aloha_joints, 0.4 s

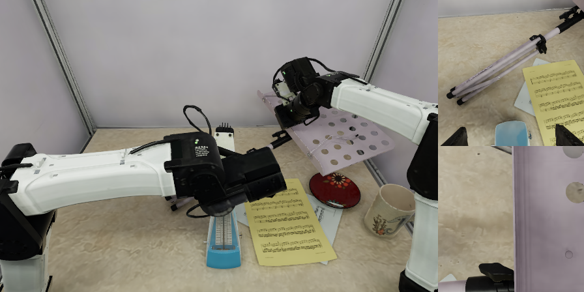R joints 28 110 104 -45 14 0, 470 -196 229, 65 7 -75, 31 -93 19, 3. L joints -80 113 113 -71 -51 -67, 204 -1 261, 79 -6 -60, -8 -100 0, 72. Camera -181 6 666, 77 1 -64, 0 -100 -1
[-1.398, 1.980, 1.978, -1.241, -0.887, -1.164, 0.76, 0.493, 1.918, 1.818, -0.785, 0.252, 0.009, 0.03]

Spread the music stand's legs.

[-1.379, 1.965, 1.930, -1.157, -0.940, -1.102, 0.70, 0.521, 1.867, 1.837, -0.727, 0.303, -0.027, 0.00]
